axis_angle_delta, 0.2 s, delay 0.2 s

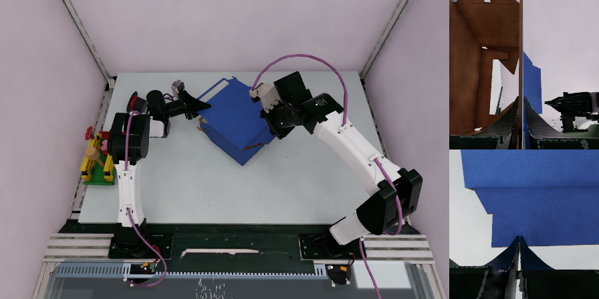R 312 -115 216, 43 39 -82, 72 -69 5, 0. L 490 101 121, 36 -93 2, 1 2 100, 3. Camera -163 11 941, 49 3 -87, 0 -100 -3

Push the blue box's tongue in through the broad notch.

right position: -0.8 0.6 -0.1; rotation: 0.47 0.88 0.08 2.6
left position: -0.4 -1.0 -0.6; rotation: 0.58 0.00 -0.81 1.7; gripper: 0.0
